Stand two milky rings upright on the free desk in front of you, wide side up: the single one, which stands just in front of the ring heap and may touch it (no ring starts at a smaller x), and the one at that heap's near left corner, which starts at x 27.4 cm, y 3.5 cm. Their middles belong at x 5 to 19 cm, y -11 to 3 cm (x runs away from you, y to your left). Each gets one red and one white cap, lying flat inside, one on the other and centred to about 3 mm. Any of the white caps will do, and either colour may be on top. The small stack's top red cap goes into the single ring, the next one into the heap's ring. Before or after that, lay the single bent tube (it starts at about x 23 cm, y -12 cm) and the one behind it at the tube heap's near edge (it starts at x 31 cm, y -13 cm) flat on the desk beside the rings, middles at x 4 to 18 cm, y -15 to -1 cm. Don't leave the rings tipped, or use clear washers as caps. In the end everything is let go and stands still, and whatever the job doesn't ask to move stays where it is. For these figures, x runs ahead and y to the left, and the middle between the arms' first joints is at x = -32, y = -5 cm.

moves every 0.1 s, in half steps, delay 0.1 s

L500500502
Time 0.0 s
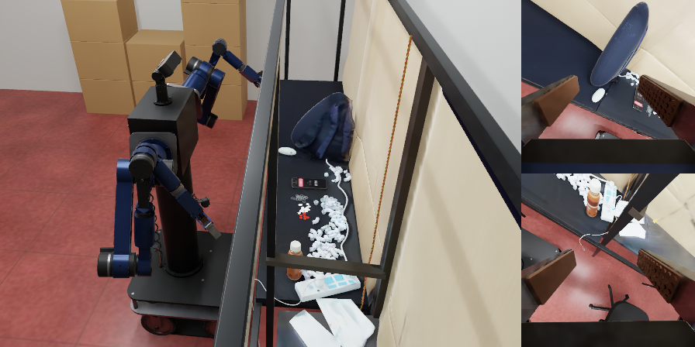C534 R470738519555583494538469413076 L521736774576565492525459412075

L503498506
L505494511504500500500
L506494517506502501500
L511490523506502501500
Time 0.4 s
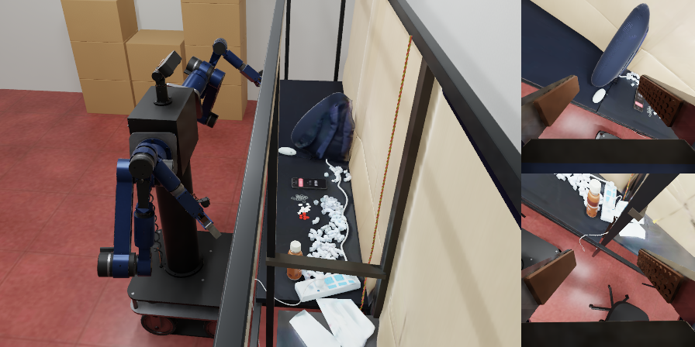C534 R470738519555583494538469413076 L521736776576565493525461412075

L511488529508502501500
L514486533508502501500
L520480534508502501500
L522478538510504503500
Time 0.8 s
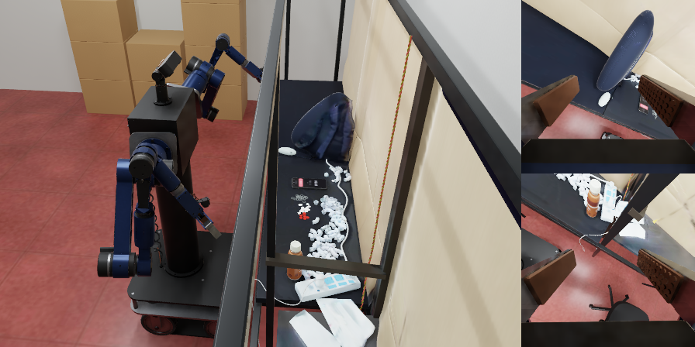C534 R470738519555583494538469413076 L525733783575566495525465410075

L524474538512504503500
L528470535513504505500
L534464532513504505500
L540460530515506504500
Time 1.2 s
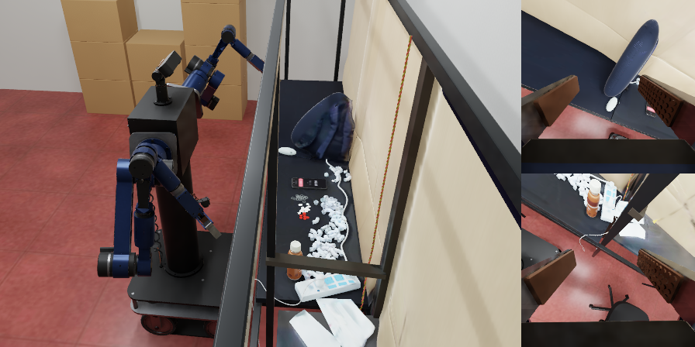C534 R470738519555583494538469413076 L531726792573569499524473407075

L545458523515506504500
L550456515513506505500
L555456506513508507500
L562456495513510507500
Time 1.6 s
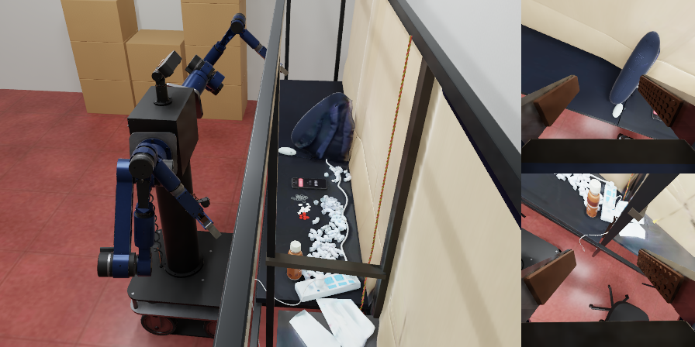C534 R470738519555583494538469413076 L541717796570571502521482404075

L567458485513510509500
L571464472513510509500
L576468457513510509500
L578476445513510511500
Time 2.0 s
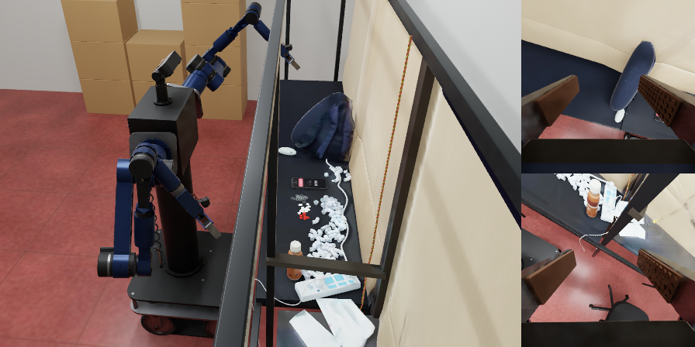C534 R470738519555583494538469413076 L556709791566575504516491402075

L583484432513512511500
L583496418511512511500
L580510407509512511500
L577522395510514513500
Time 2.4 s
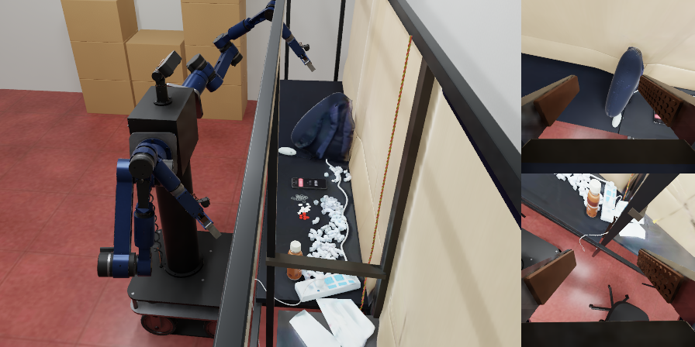C534 R470738519555583494538469413076 L573707775560580504509499400075

L574536383510514513500
L568550374508512513500
L558564369506512515500
L549576364506514515500
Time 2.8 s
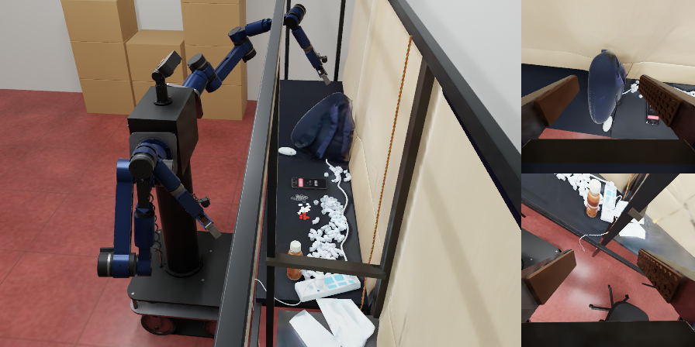C534 R470738519555583494538469413076 L588717750552585504500504400075

L539588359506514515500
L526600356506512515500
L512608358504512516500
L500614359502512516500
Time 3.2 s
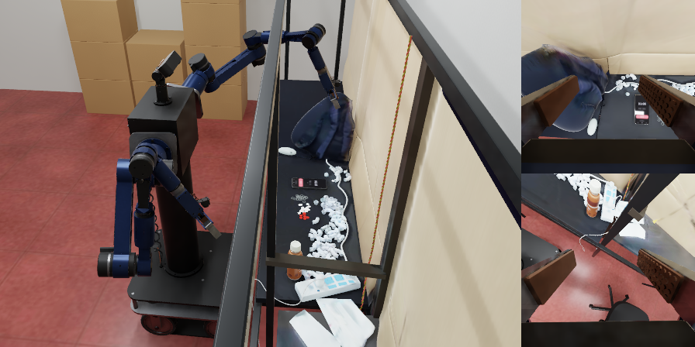C534 R470738519555583494538469413076 L595736721543590502492506401075

L489616364502510514500
L475618368502510514500
L464620373502510516500
L456618380502510516500
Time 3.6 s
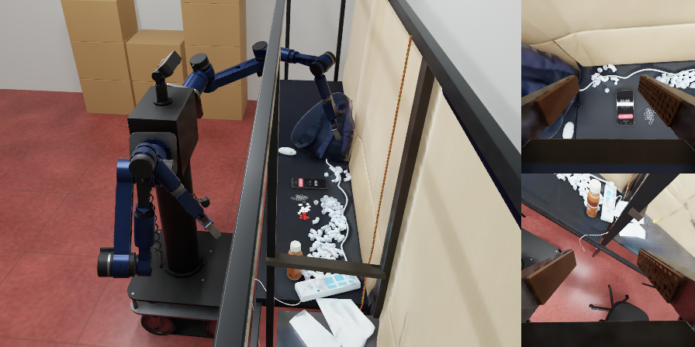C534 R470738519555583494538469413076 L591760694533594500485505401075

L449612387500510514500
L442606396499508512500
L437600406499506512500
L436592415499506512500
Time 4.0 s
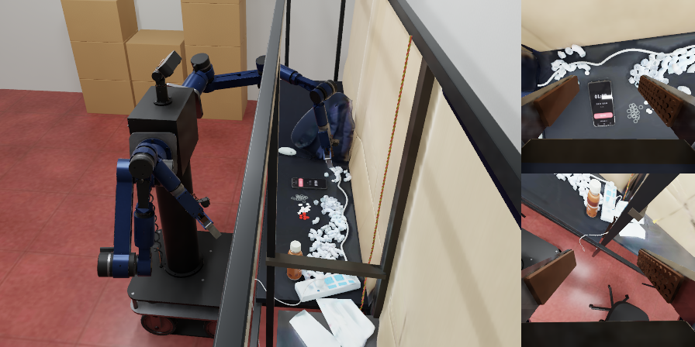C534 R470738519555583494538469413076 L581782673524597498480503402075

L437582424499506512500
L440572434499506510500
L445562444501506508500
L453550455501504506500
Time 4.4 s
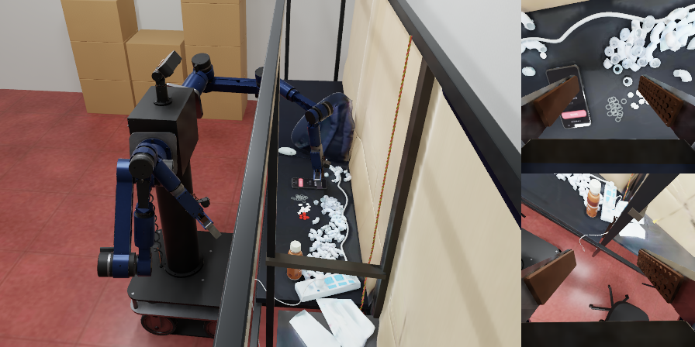C534 R470738519555583494538469413076 L569798659517599497477501403075

L460538464499504506500
L471528475
L484516484
L493506493
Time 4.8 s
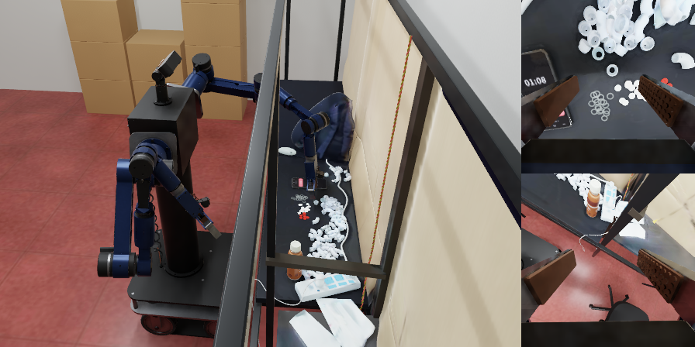C534 R470738519555583494538469413076 L563804653514599497476500403075

hold
hold
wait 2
L500514496500500500460
L504528496500500500460
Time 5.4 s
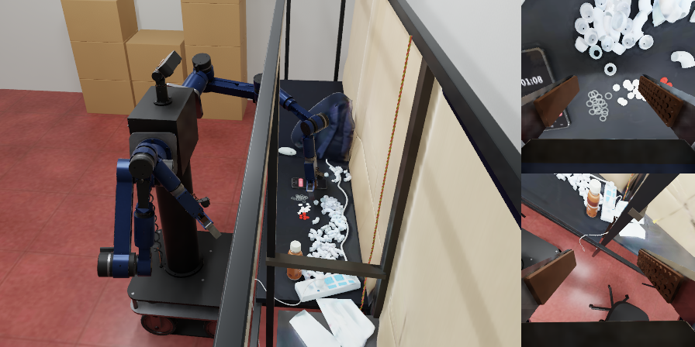C534 R470738519555583494538469413076 L563805653514599496476500403066

L506534495500500502462
L508534495500500502481
L508524495
L508514497
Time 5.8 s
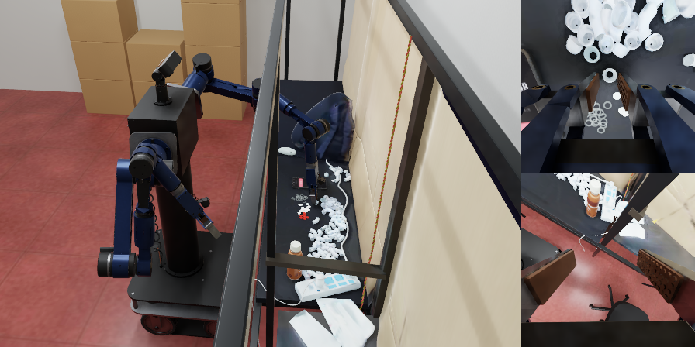C534 R470738519555583494538469413076 L565811652513599497476500403026

L504506498500502500491
L500502498500500500491
L500500500500500500493
hold
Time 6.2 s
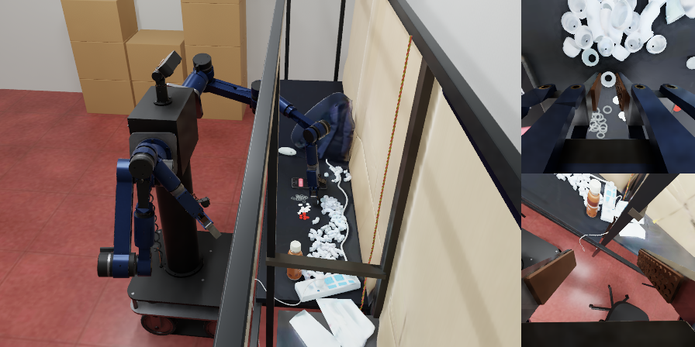C534 R470738519555583494538469413076 L566812652513599497476500403019

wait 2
L500486498500500500495
L500474500500500500495
L476472499500500500495
L456474499500500498508
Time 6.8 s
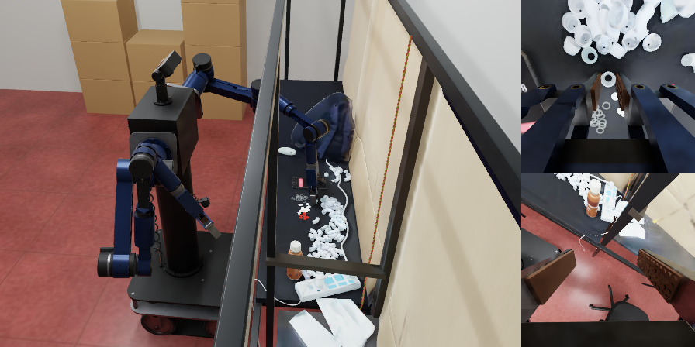C534 R470738519555583494538469413076 L563809651513599497476500403019

L423486498
L399498499
L405504498
L421506499
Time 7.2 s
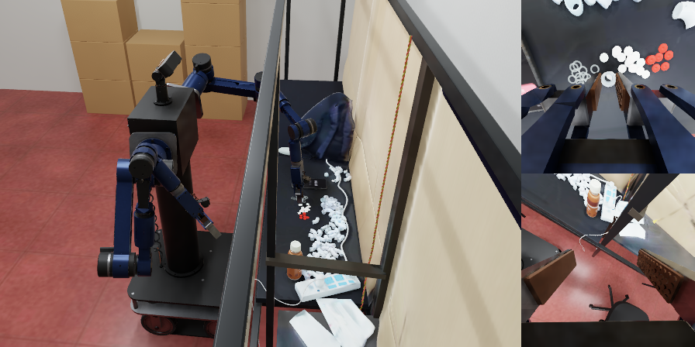C534 R470738519555583494538469413076 L544808651513599497476500403019

L454518499
L482528500
L494522499
L496514498
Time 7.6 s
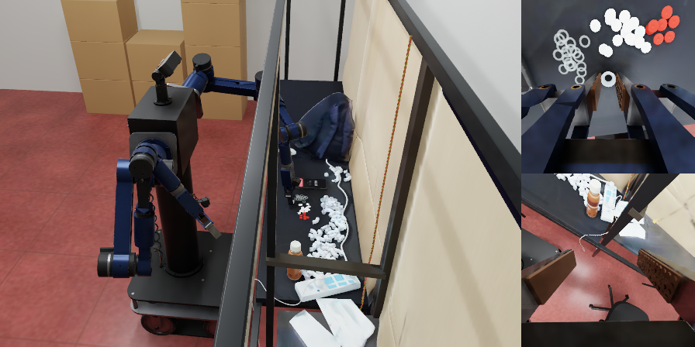C534 R470738519555583494538469413076 L538811651514599497476500403019

L498506498500500500514
L498502500500500500511
L500500500500500500508
hold
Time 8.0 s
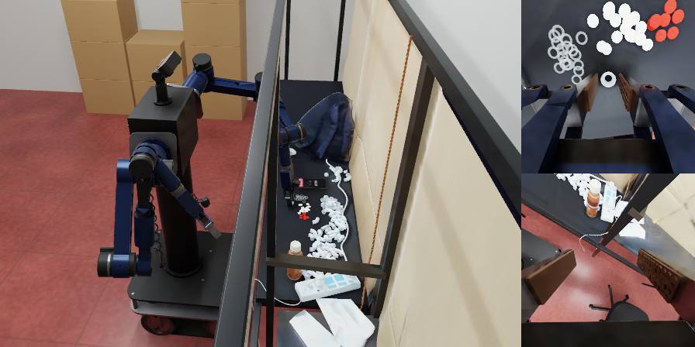C534 R470738519555583494538469413076 L538812651514599497476500403029

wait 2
L500486500
L500470500
L525468505
L549470511
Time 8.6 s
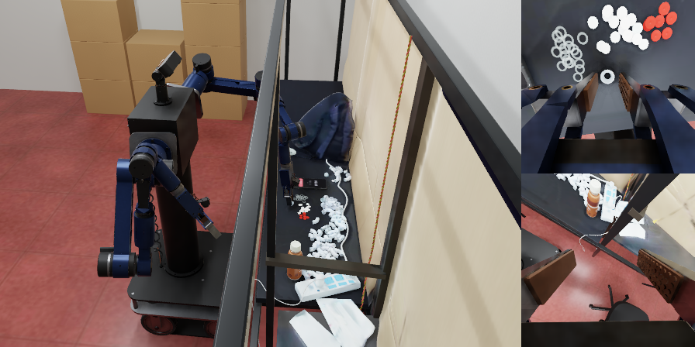C534 R470738519555583494538469413076 L539808651513599497475500403029

L582482517500500496500
L609492522499500494500
L609498524497498494500
L603500525
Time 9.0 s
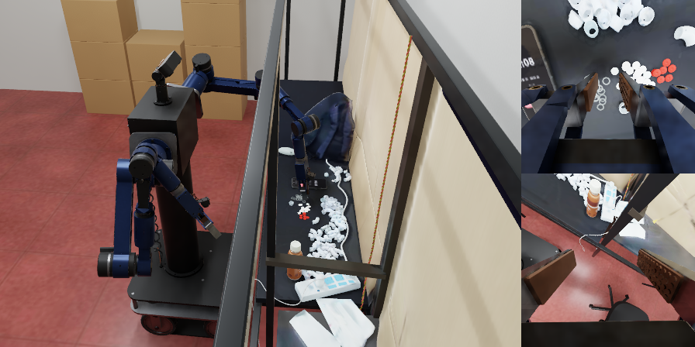C534 R470738519555583494538469413076 L561805655517598496475500403029

L570504516
L539510508500498498500
L512512499
L500512496
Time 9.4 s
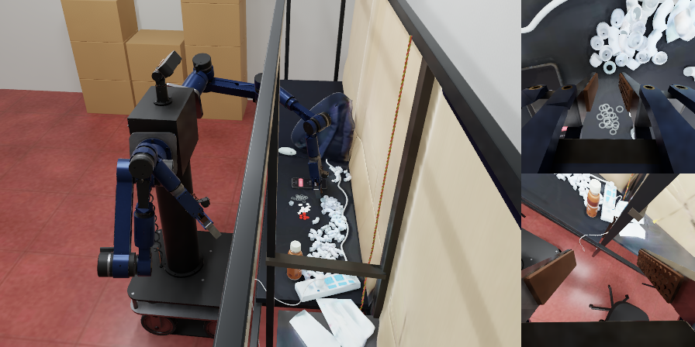C534 R470738519555583494538469413076 L571806658518598495476500403029

L498508498
hold
hold
hold
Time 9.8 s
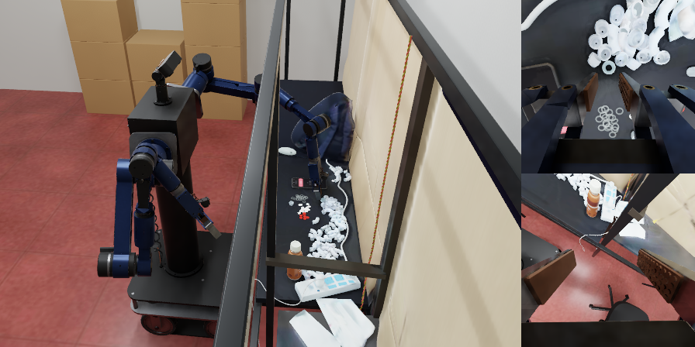C534 R470738519555583494538469413076 L570807657518598495476500403029

hold
L504512498
L508526497
L508524497
L510514497
L506506497500500500488
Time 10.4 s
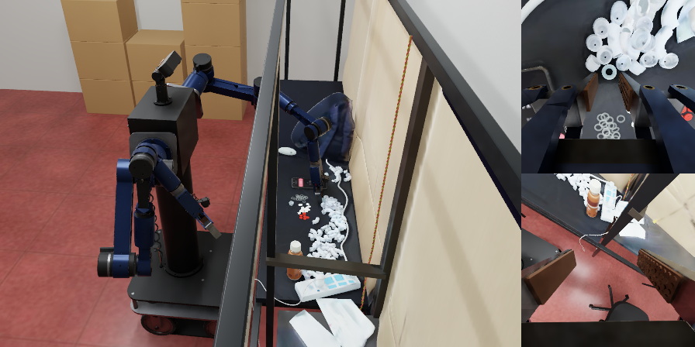C534 R470738519555583494538469413076 L572811657518598496476500403029

L500502498500500500488
L500500500500500500491
hold
hold
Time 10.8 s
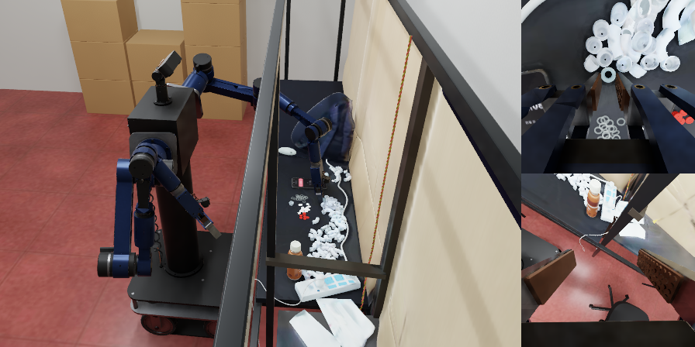C534 R470738519555583494538469413076 L573811657518598496476500403019

hold
L498486500500500500495
L496474500500500500495
L477472492500500500495
L458474483500500500508
L428486466
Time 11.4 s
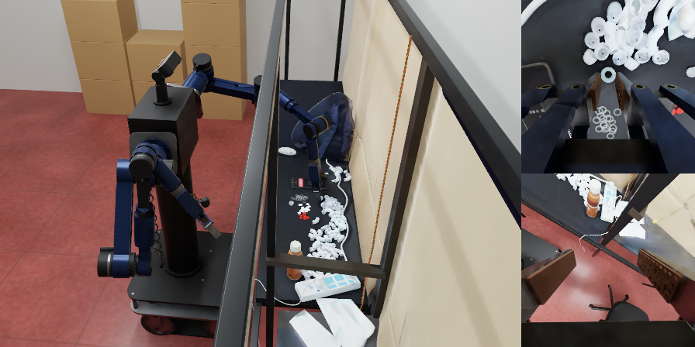C534 R470738519555583494538469413076 L567807655518598496476500403019

L407498456
L398502453
L396502453
L411502460
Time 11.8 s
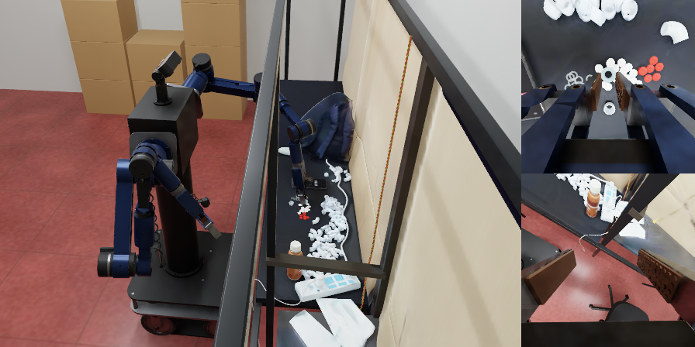C534 R470738519555583494538469413076 L546807645518598496477500403019

L423504462
L455516479
L481528490
L494524497
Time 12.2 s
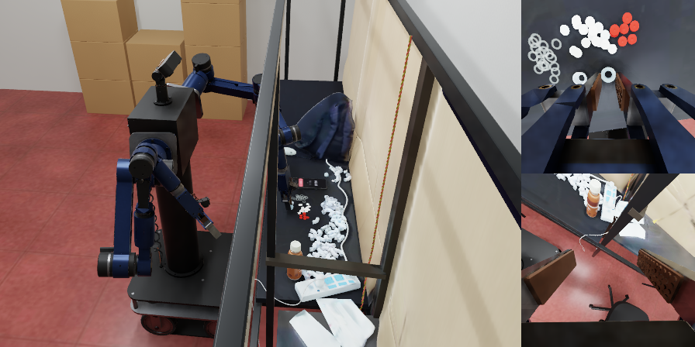C534 R470738519555583494538469413076 L536810640518598496475500403019

L496516496
L498506498500500500514
L498502500500500500512
L500500500500500500508
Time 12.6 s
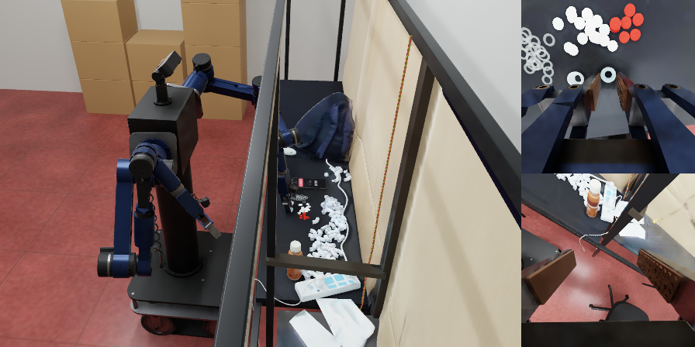C534 R470738519555583494538469413076 L536812640518598496476500403029

hold
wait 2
L500484500
L500468500
L517464488497500494495
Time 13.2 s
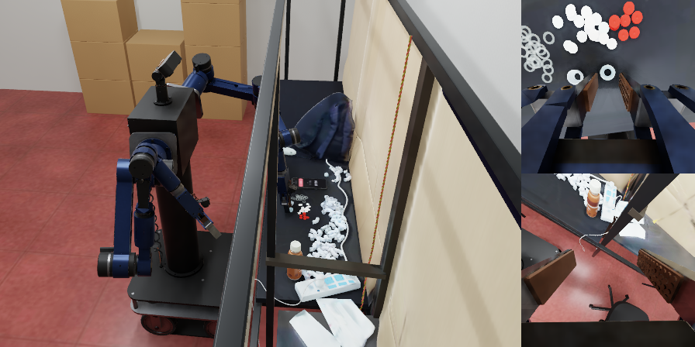C534 R470738519555583494538469413076 L535809639518598496475500403029

L538464480495502489495
L570476460492506479495
L598488445489510469500
L604494438490510467500
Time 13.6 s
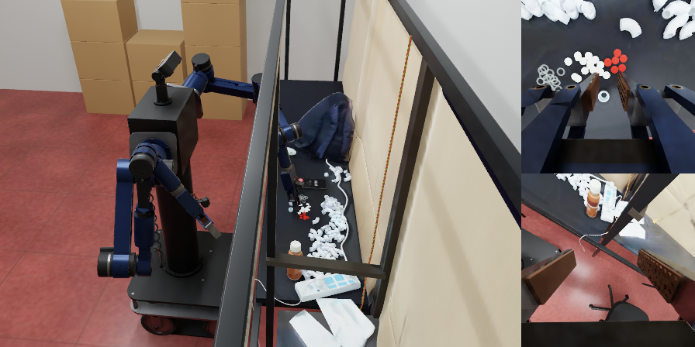C534 R470738519555583494538469413076 L550803631533594488471498404025

L602496438490508467500
L594498441490508469500
L591498448493508471500
L560506463496506478500
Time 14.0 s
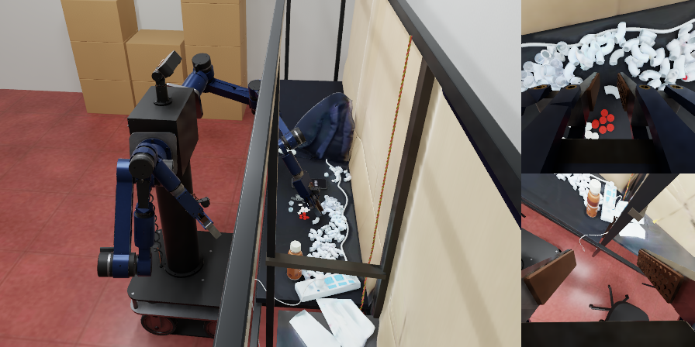C534 R470738519555583494538469413076 L572802619554582480465499406025

L530516477497504488500
L509516487
L497514494
L496508496
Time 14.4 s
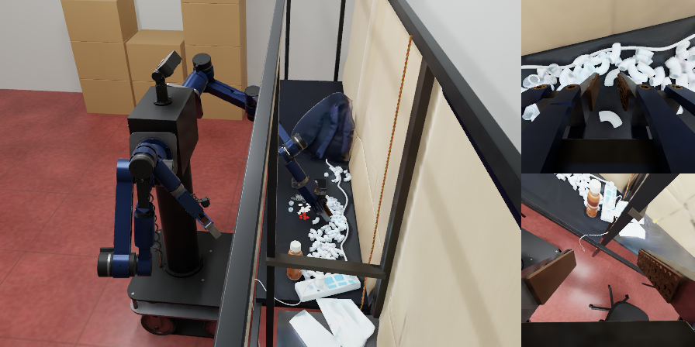C534 R470738519555583494538469413076 L575805616557579477464500407025

hold
hold
hold
L504510500
L506520497
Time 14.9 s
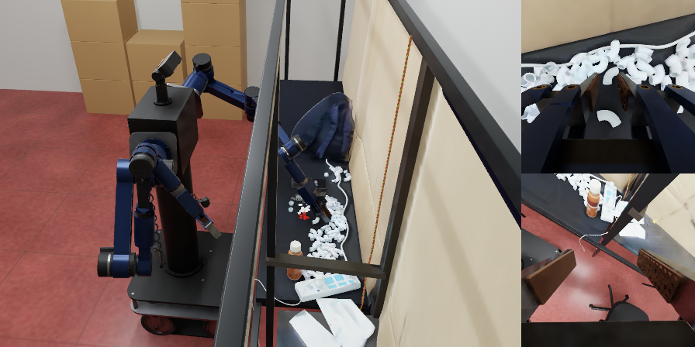C534 R470738519555583494538469413076 L576806616557579477464500407025

L506524497
L506524497
L504518498
L502514498
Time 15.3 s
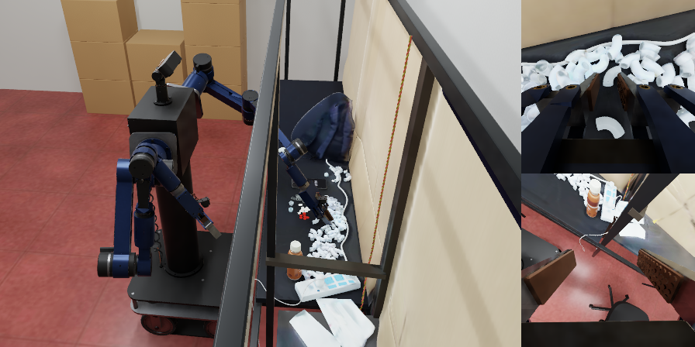C534 R470738519555583494538469413076 L577810615557579478464500407025

L502508500500500500489
L500504500500500500489
L500500500500500500493
hold
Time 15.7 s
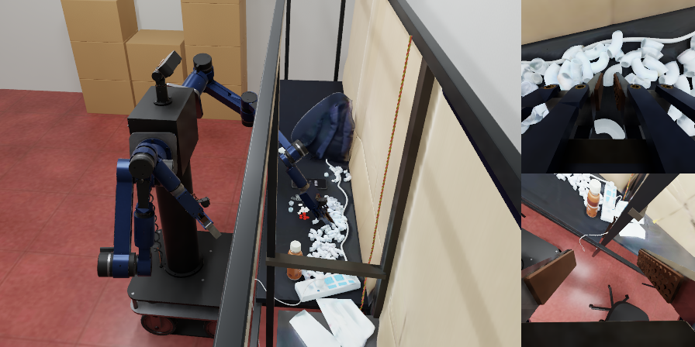C534 R470738519555583494538469413076 L577811615557579477464500407014

hold
hold
L498486502500500500495
L494470503500500500495
L492452505500500500495
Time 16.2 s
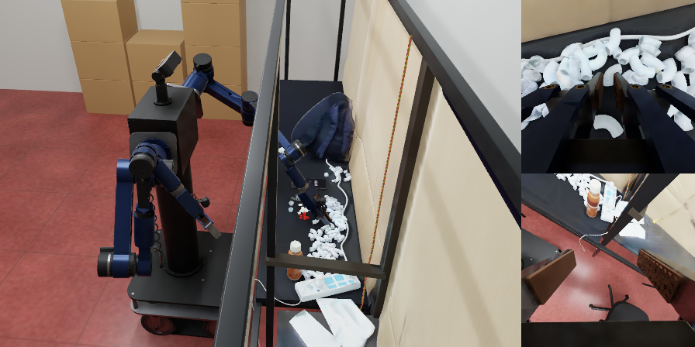C534 R470738519555583494538469413076 L576809615557579477463500407014

L491438505500500500509
L463454512
L436478519
L410494526
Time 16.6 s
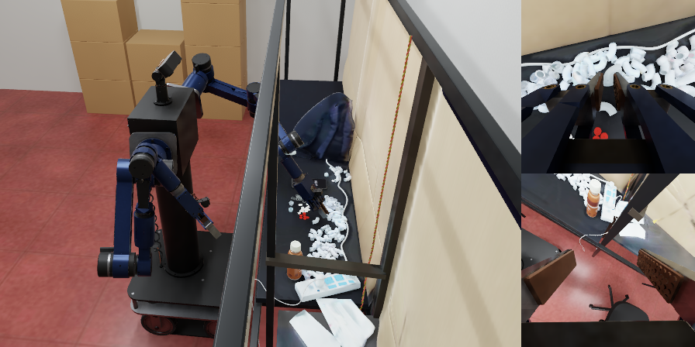C534 R470738519555583494538469413076 L567801617557579478464500407014

L395500530
L387502531
L387502531
L387502531
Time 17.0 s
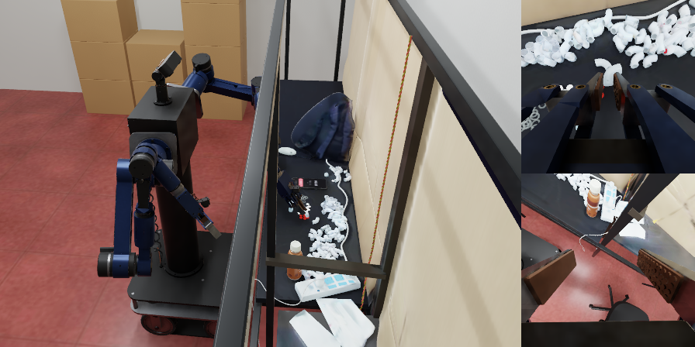C534 R470738519555583494538469413076 L543801624557579478464500407014

L387502531
L396504528
L406506525
L441520515
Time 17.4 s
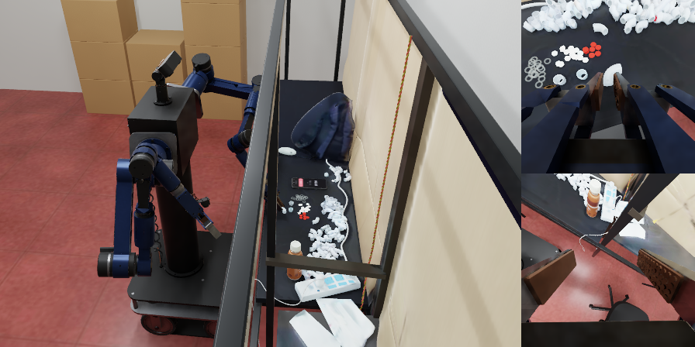C534 R470738519555583494538469413076 L523801631558579478464500407014

L472534505
L488540501
L496542500
L498530500
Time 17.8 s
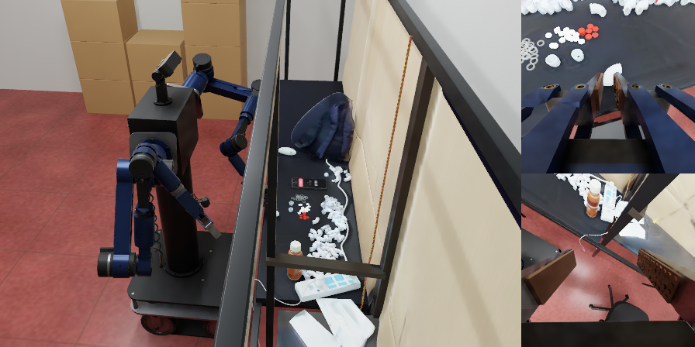C534 R470738519555583494538469413076 L519809631557579477463500407014

L496518498
L496508498500500500514
L498504500500500500509
L500500500500500500506
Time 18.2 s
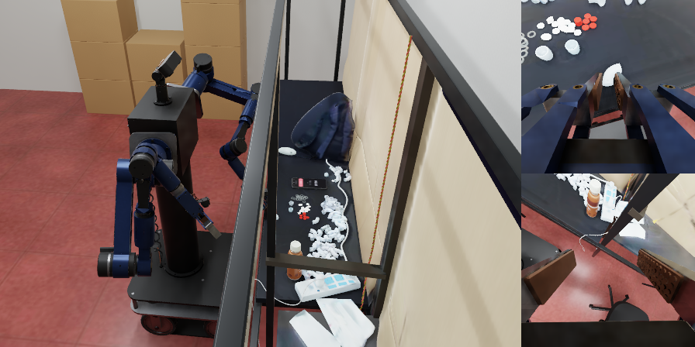C534 R470738519555583494538469413076 L519811631557579478463500407023

hold
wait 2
L500484500
L500468500
L523462493502504502526
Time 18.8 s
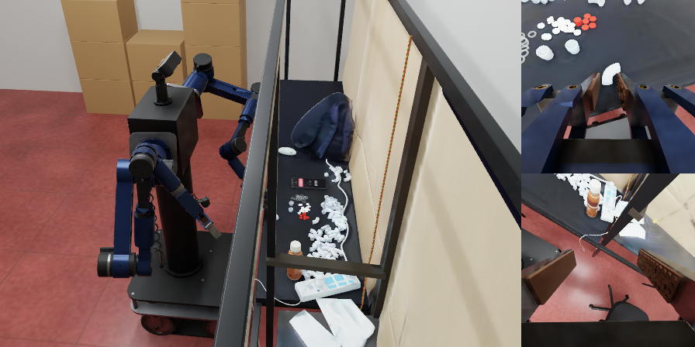C534 R470738519555583494538469413076 L518809631557579478463500407023

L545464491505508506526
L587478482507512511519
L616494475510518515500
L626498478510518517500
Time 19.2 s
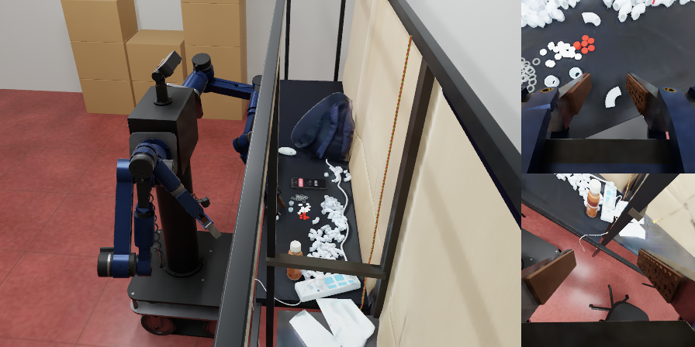C534 R470738519555583494538469413076 L533805627547585476452502412048

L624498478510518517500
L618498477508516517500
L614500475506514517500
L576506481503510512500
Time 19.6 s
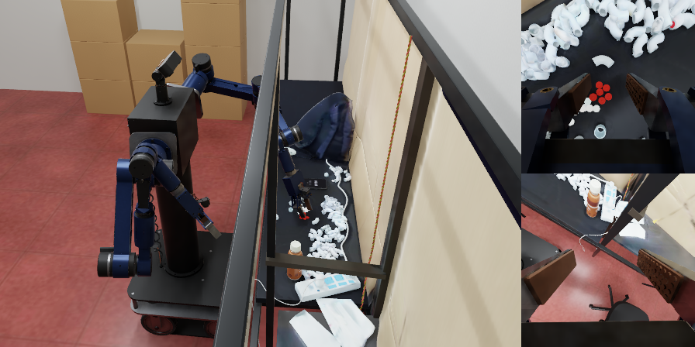C534 R470738519555583494538469413076 L559804622533592477439502420048

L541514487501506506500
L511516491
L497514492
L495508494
